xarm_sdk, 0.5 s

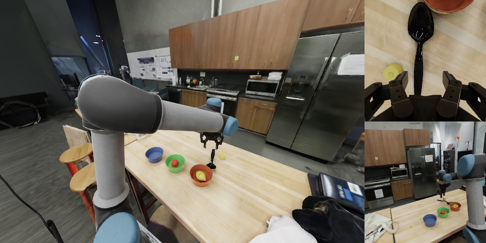R 562 -98 96, 0 0 -100, -27 96 0, 57. Camera -36 -260 576, 77 46 -44, 50 -87 -5
arm.set_servo_cartesian([562.1, -97.5, 95.7, 179.9, -0.1, -164.4])
arm.set_gripper_position(571)

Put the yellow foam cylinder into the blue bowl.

arm.set_servo_cartesian([576.5, -123.5, 91.8, 179.9, -0.1, -173.6])
arm.set_gripper_position(570)
